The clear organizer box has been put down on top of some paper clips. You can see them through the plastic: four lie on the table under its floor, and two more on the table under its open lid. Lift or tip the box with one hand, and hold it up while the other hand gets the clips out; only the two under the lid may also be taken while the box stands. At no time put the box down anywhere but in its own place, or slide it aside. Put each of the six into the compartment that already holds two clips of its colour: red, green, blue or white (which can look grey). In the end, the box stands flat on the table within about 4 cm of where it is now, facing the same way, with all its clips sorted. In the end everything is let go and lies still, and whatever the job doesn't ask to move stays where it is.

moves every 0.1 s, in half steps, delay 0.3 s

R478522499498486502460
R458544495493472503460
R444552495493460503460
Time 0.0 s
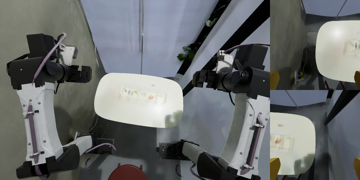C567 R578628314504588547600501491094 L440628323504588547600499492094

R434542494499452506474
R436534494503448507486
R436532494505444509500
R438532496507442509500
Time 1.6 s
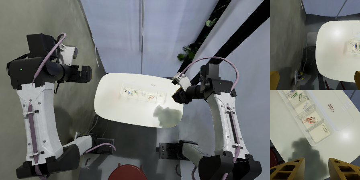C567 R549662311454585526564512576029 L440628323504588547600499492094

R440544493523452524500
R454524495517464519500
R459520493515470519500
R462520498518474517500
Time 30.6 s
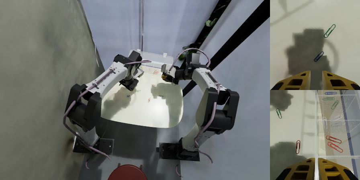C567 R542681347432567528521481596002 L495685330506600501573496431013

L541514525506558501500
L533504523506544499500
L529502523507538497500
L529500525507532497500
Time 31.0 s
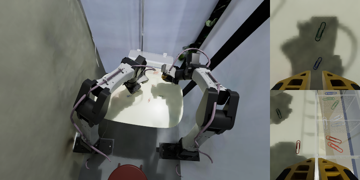C567 R542681347432567528521481596002 L499693329500600496551496414013

L530500525507530497500
L527500520507526495500
L525498520507520495500
L523496520507514495500
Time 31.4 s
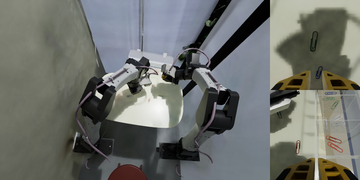C567 R542681347432567528521481596002 L501696329498600495537496407013

L525498520507512495500
L527498520507510495500
L525494520507508493500
L521490520507506493500
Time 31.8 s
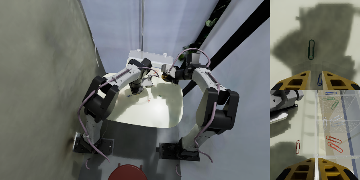C567 R542681347432567528521481596002 L503699329497600494530496405013

L517486519507506493500
L515486519507504495500
L515486519507504495500
L514488516505504495500
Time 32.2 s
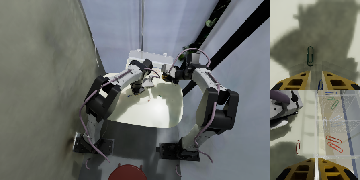C567 R542681347432567528521481596002 L504700330497600495528496404013

L509492507
L504496503
hold
hold
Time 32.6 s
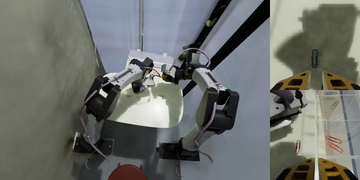C567 R542681347432567528521481596002 L506698332499600498527498404013

L502510502500500500518
L502520502500500500518
L500520500500500500508
L497520495
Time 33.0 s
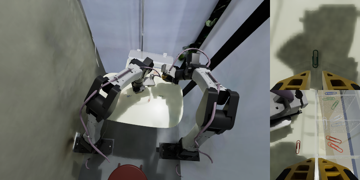C567 R542681347432567528521481596002 L506698332499600498526498403023

L493522491
L490528486495500503500
L487532482493500505500
L485534479491498507500
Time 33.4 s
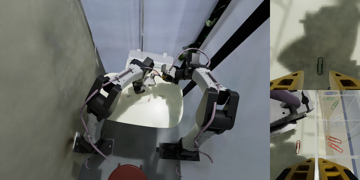C567 R542681347432567528521481596002 L507700334501600501526500403031

L485534479493498507500
L487528480493498505500
L485520479493498505500
L485518479493498505500
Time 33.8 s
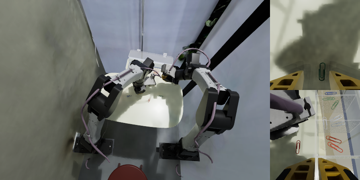C567 R542681347432567528521481596002 L508702335501600501526500403031

L485518481493498505500
L485518479493498505500
L485518479493498505500
L488512486495498503500
L491508491
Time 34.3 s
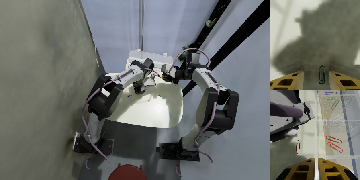C567 R542681347432567528521481596002 L507703334501600500526500403031

L493508491
L491508491496500501476
L491508491496500501476
L493508491498498502490
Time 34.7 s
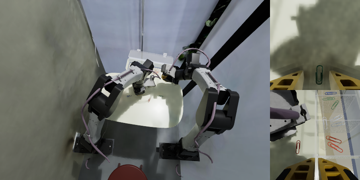C567 R542681347432567528521481596002 L507704333500600499526499403031

L491508491
L491508493
L493508491
L493508491
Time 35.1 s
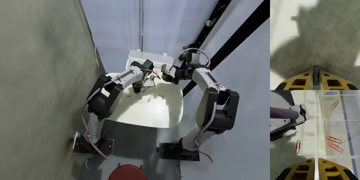C567 R542681347432567528521481596002 L507704333501600500526500403007

L493508491
L493478493498504502500
L493450493500508498500
L496410499509516491500
L505372517523526481500
L511344532532534475500
L512344540537540473500
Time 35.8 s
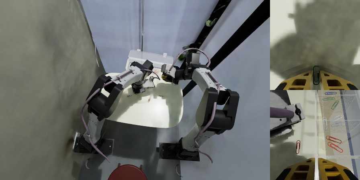C567 R542681347432567528521481596002 L505703331498600496523497403007

L513360557537542473500
L515366569537542473500
L520380582538540476500
L521390586538538478500
